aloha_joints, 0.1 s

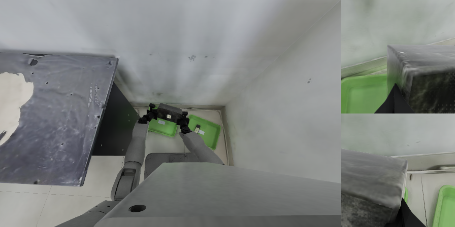R joints 4 -8 33 68 -28 2 -24, 498 -45 241, 83 5 -56, -3 -99 -13, 0. L joints -4 6 -2 -66 -2 5 27, 550 173 263, 73 -43 -53, -43 -89 13, 0. Torso joints -605. Base. Camera 160 60 1167, 37 -1 -93, -1 -100 1
[-0.065, 0.101, -0.030, -1.159, -0.033, 0.087, 0.476, 0.00, 0.073, -0.134, 0.573, 1.187, -0.488, 0.039, -0.414, 0.00, -0.605, 0.000, 0.000, 0.000]

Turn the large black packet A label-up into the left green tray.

[-0.053, 0.112, -0.036, -1.176, -0.056, 0.246, 0.481, 0.00, 0.071, -0.111, 0.542, 1.203, -0.537, -0.098, -0.411, 0.00, -0.605, 0.000, 0.000, 0.000]
